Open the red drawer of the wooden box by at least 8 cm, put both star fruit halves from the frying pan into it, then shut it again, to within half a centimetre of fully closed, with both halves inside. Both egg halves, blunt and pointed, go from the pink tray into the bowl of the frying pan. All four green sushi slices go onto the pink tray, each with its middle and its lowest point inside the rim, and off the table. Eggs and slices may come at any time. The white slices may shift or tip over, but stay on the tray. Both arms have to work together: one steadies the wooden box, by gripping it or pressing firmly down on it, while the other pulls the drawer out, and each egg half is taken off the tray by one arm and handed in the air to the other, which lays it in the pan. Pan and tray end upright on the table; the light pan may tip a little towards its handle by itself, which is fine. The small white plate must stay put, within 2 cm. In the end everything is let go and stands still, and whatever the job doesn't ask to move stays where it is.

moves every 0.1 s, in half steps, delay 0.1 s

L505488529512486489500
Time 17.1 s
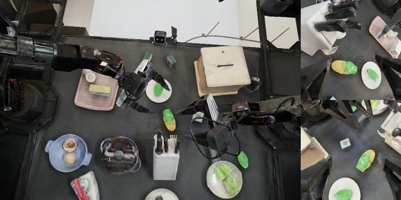C574 R511650293581546463448527419073 L523654275419558495458448574073

L511476557522474476500
L532454600529464467490
L552442624536458462490
L562448640532456457490
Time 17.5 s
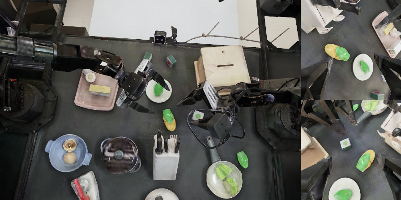C574 R511650293581546463448527419073 L528652287431572491437447557067

L562456643529456454494
R510504498495496516489 L552476649519456451493
R522510495488492534489 L539492652512456450500
R549496516491474539472 L545502652501458454495
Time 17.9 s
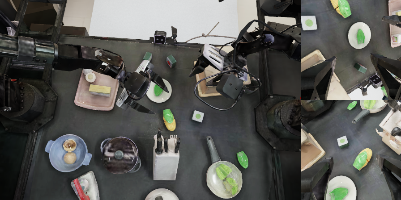C574 R510652292578551463448519417067 L538647312459590488411463526056

R549488529503474525477 L530498596496476473500
R557480541508470522487 L540498597493476474500
R551478541507472516500 L522494559497482485500
R580464560507460511484 L547496582489480481500
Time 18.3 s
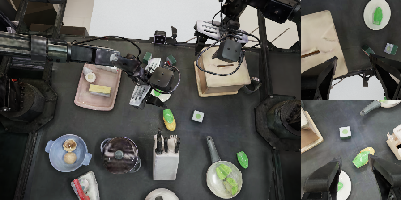C574 R517653295570566474463503407042 L545649331481596480402482509053

R605450574508450506485 L567496605483472476500
R627454581508452506479 L588520617477472474494
R635460581507460508486 L595542612476476478494
R636472576502466510485 L564560574484486487500
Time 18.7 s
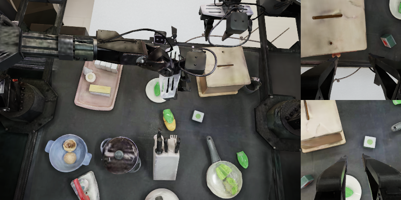C574 R535650307567574495492500400018 L557653349498594467400496494049

R635478575501468511491 L533566542492494494500
R596500559501478511491 L507538516
R558518546501486511500 L500514503
R528502533502492504500
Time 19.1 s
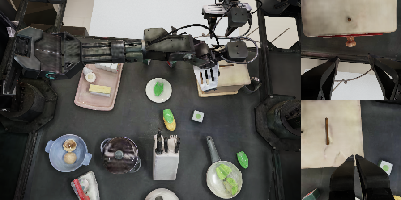C574 R554654315558582505509499400000 L563663357504592462400500490047

R515480523504496495500 L503494497
R512462517503498490500 L501492498
R510462516503498490500 L501492498
R509464515503498490500 L501492498
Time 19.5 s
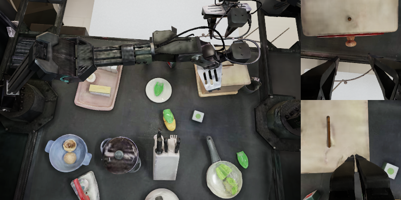C574 R556658316554584506511500401000 L563664357504592462401500490047

R509460515503498490500 L501492498
R509462515503498490500 L501492498
R509464515502498491500 L501492498
R509462515502498491500 L501492498
R509462515502498491500 L501494498
R509464515503498490500 L501494498
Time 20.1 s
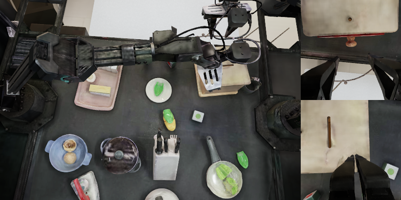C574 R556658316554584506511500401000 L563664357504592462401500490047

R509464515503498490500 L498494499
R507464513503498490500 L498492499
R506464515502500491500 L498494499
R506464512502500491500 L500494500
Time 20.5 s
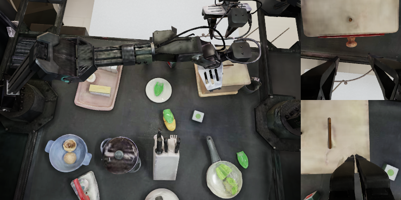C574 R556658316555583506512500401000 L563664356504592461401500489047

R504466514503500493500 L500494500
R506464515505500491500 L499492502
R506466515503500493500 L499492502
R506464515503500493500 L499494502
R506464515503500493500 L499494502
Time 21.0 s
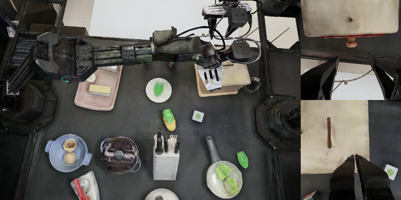C574 R556658316554584506512499401000 L563664356504592461401500489047

R509462515503500490500 L499494502
R500500500500500500500 L500500500
L500500500
R500492503
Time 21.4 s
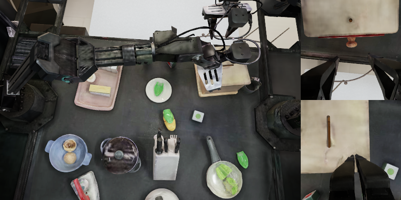C574 R555659316553585506512499401000 L563664356504592462401500489047

R503478505
R506476505502500494500
R506476505501500493500
R506476505501500493500
R505476507502500494500
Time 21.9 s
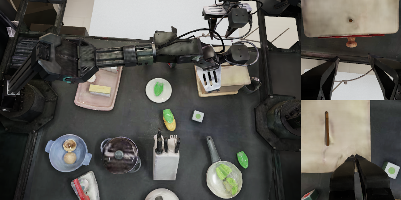C574 R555661316552585505512499401000 L563664356504592462401500489047

R505476507502500494500
R505476507502500494500
R505476507502500494500
R505476507502500494500
R505476507502500494500
R505476507502500494500
R505476507502500494500
R505476507502500494500
R505476507502500494500
R505476507502500494500
R505476504502500494500
R505478504
R503478503
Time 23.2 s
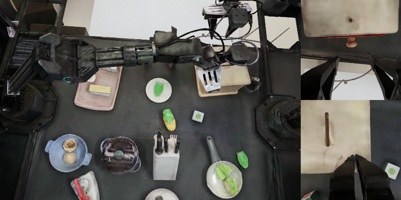C574 R555661316552585506512499401000 L563664356504592462401500489047

R502480501
R500490503 L501522493507500501495
R499498502500500500500 L500544487519502502495
R494506501 L501560480520502501494
R493514499501500506500 L499566476516500500500
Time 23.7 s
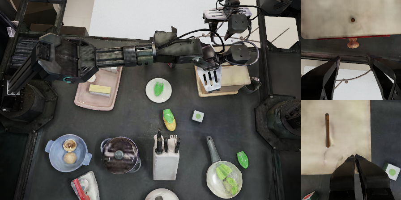C574 R556661316553585506512499401000 L564668355503595468400500490042

R493512499 L498560478508500499500
R494510501 L499554482
R496510499 L499532489
R496510502 L499518492
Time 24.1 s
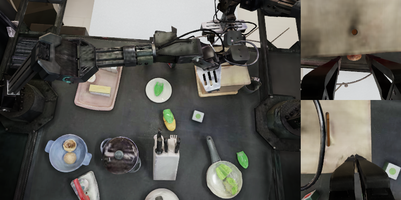C574 R555661316552585506512500401000 L564677353502596473400500491040

R496512502 L498512493
R496512502 L498510493
R496512502 L498510493
R496510502 L498510493
R496510502 L498508493
R496512502 L498508493
R496512502 L498508493
R496512502 L498508493
R497510500 L498508493
R498510499 L498508496
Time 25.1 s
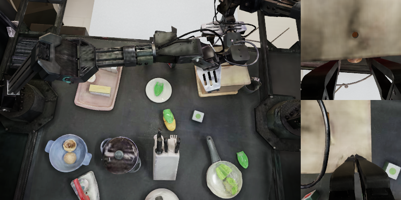C574 R555661316552585506512500401000 L564678352502596474400500491040

R498510499 L500508497
R497510500 L501508498
R497510500 L501506498
R497510500 L501506498
R497510500 L501506498
R497510500 L501506498
R497510500 L501506498
R497510500 L501506498
R497510500 L501506498
R497510500 L501506498
R497510500 L501506498
R497510500 L501506498
R497512500 L502504501501500486495
R497514500 L503504503505500471495
R497512500 L496500505505498478472
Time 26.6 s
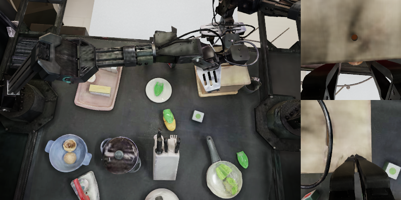C574 R555661316552585506512500401000 L565679352507596474400505492037

R497512500 L495500503502496491474
R497512500 L499500507501498498486
R497512500 L498500506501500498488
R497512500 L498500506501500498488
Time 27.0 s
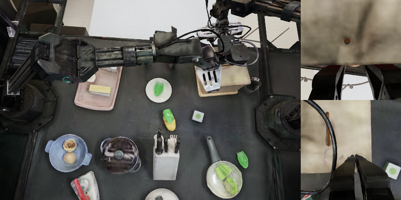C574 R555661317552585506512500401000 L564679351514596475401512491022

R497512500 L499500507501500498488
R497512500 L498500509
R497512500 L499500507
R497510500 L496500527504498501490
R497512500 L494500549507498501490
R497512500 L493500569510498503490
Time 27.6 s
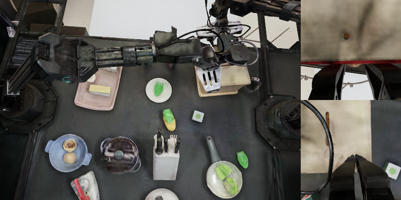C574 R555661317552585506512500401000 L564679353515596476401513491022

R497512500 L493500576513498503490
R497512500 L491500578513498503490
R497512500 L493500582513496503490
R497512500 L492500581513494503490
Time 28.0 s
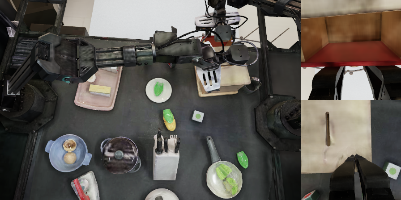C574 R555661317552585506512500401000 L563679365514597481401512493022

R497512500 L496500579514494501490
R497510500 L499500556511494499490
R497512500 L501500534508494499490
R497512500 L502500522506494499517
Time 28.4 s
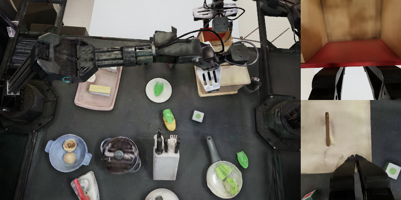C574 R555661317552585506512500401000 L562679373513598485401512493022

R497512497 L501500518506494499517
R498512499 L501500511504496501512
R497512500 L500498510
R497512500 L499496507
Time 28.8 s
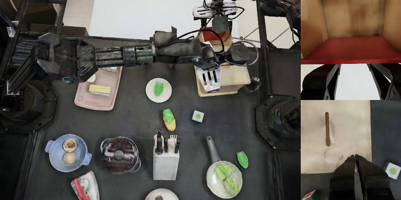C574 R555661317552585506512500401000 L562680375514598488401513492038

R497514497 L499496504
R497512497 L499496504
R494482501499500502514 L499496504
R490450502498500499507 L499496504
R463418517497488503509 L497466507
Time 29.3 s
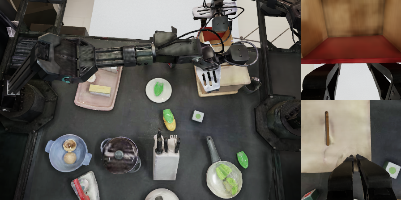C574 R554661316551586506512500401005 L562680376513598488401512492038

R442382533496476502500 L492434509
R407392559494456511511 L493392492504496508500
R379428577491442524508 L496358479510492516500
R364466586488434531512 L503362438514488521507
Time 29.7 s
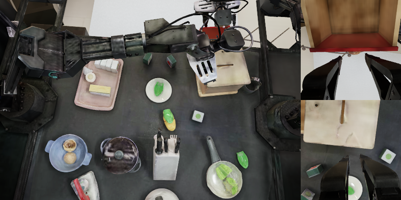C574 R542651321540591511530498405016 L561669375512599488401511490038

R361482586487432533509 L511384404512484523507
R364496583483432527514 L513428369507480516506
R367510583480432525510 L514460352504480508500
R375528579478434521513 L513480344502480504500
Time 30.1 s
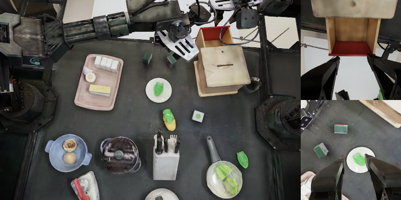C574 R518652334514598513567501426032 L563650358502600496402501481045

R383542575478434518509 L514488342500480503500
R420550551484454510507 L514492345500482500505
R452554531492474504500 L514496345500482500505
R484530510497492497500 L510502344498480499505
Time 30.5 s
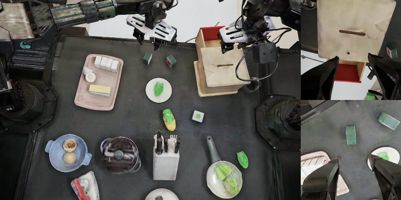C574 R499662346498600504589504454044 L565647331500600498405500469049

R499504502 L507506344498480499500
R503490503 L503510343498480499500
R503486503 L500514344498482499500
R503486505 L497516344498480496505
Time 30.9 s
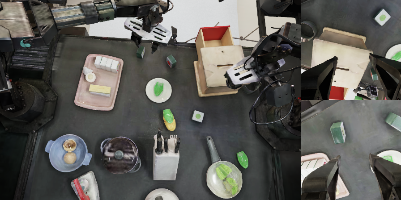C574 R498666346498600502590503456045 L565646303500600499409499458052

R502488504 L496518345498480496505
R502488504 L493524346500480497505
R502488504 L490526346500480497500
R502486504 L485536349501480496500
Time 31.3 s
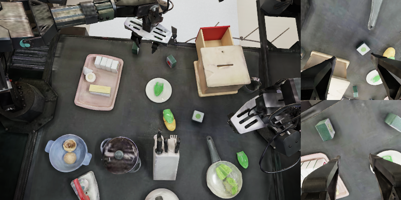C574 R498666346498600502590503456045 L564648276500600499415499448058

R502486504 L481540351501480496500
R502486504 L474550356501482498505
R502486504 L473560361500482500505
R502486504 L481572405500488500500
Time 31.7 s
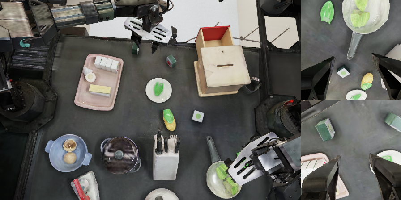C574 R498666346498600502590503456045 L561655250501600500422501437062

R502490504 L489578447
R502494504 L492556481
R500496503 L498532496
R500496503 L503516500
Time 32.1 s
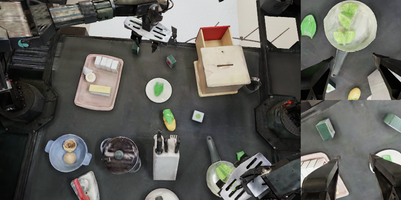C574 R498665346499600503590502456045 L558665240500600499425499434063

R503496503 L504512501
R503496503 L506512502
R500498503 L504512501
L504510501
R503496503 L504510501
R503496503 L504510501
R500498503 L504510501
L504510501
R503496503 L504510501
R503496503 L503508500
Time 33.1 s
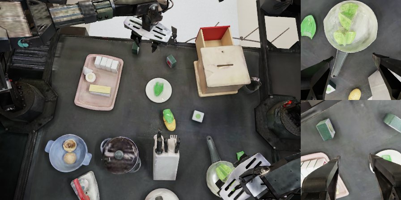C574 R498665346499600503590502456045 L559665240500600500425500434063

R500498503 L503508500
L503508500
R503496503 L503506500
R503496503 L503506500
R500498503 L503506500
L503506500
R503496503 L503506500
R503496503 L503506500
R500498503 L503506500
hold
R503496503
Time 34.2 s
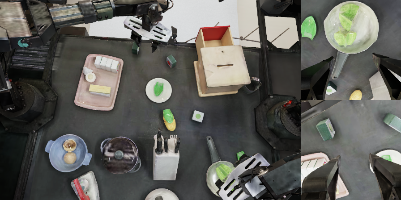C574 R498665346499600503590502456045 L559666240501600500424501435063

R503496503
R500498503
hold
R503496503
R487510520501488498500 L513520500
R471526536500476500500 L526542500500502500500
R453542555500464500500 L524562499500502500495
R445552566500456500500 L516574500500502500495
R453564552500466500500 L509568502
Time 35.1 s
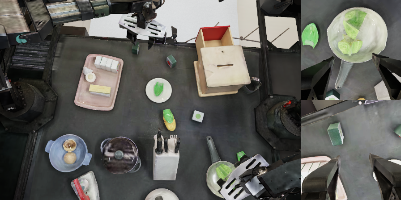C574 R493670352499600503595502470045 L563674240502600500424501435061

R468574536500476500500 L503556503
R483574515500488503500 L500532500
R493574502 L500514500
R495554496 L500504500500498500466
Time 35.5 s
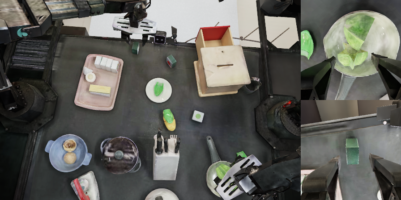C574 R488679359500600504599501483045 L563683240501600500423501436059

R495534496 L500502500500498500466
R495522496 L500500500500500500476
R497518495 L500500500500500500477
R495518496 L500498500500498500478
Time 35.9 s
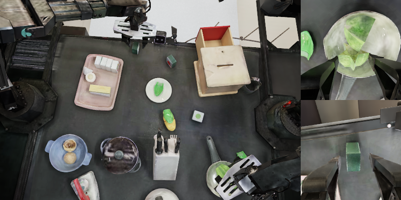C574 R488683359500600504599501484045 L563683240502600500423501436048

R498518496497500503460
R495518496497500503460
R495518496497500503469
R495518496497500503480
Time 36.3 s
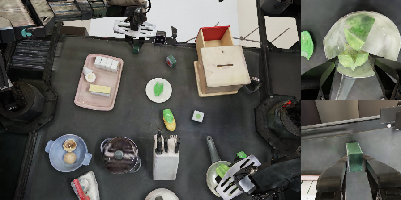C574 R488683359500600504599501484021 L563683240502600500423501436048

R495518496497500503480
R495518496497500503480
R495518496
R495518496
R495518496 L500470500
R495518496 L500442500
R495488496 L495400516497504503490
R495460496 L492374535497508503490
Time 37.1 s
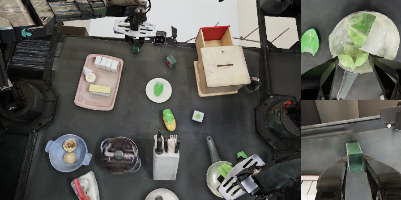C574 R488683359500600503599501484021 L565678241503600501424503435048

R485424480500530503490 L490376574499516504490
R483392471503558497490 L489388604499522504490
R470406451503580497490 L489408625499524504490
R460436435501588498490 L490422633500524503490
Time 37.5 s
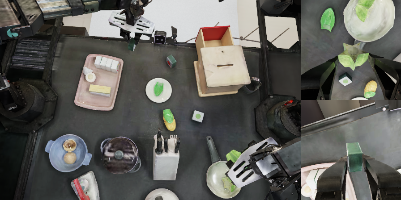C574 R483669355500600503590502456021 L564656256502600500418502442048

R451466420500592500490 L493446640500526503490
R447480416500592500490 L495462647500526503490
R445490415500592500490 L495478650500526503490
R445496415499592502490 L498488652500526500490
